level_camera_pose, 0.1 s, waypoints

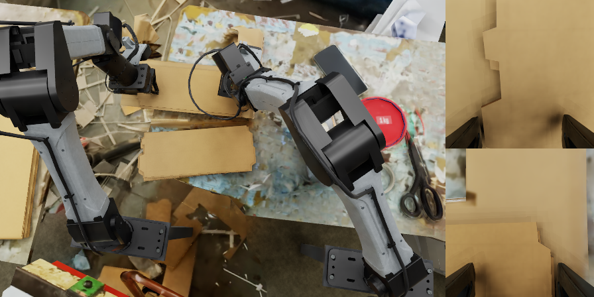R -17 817 375, -12 88 46, 97 20 -14, 60. L -272 817 367, 20 98 -2, 97 -20 -11, 61. Camera 868, -7 97 24, 100 7 0
R496704344488588546597520486060 L432704342520598498597480489061

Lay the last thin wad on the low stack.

R487703344479585548595529490060 L439704340527596496595473487060
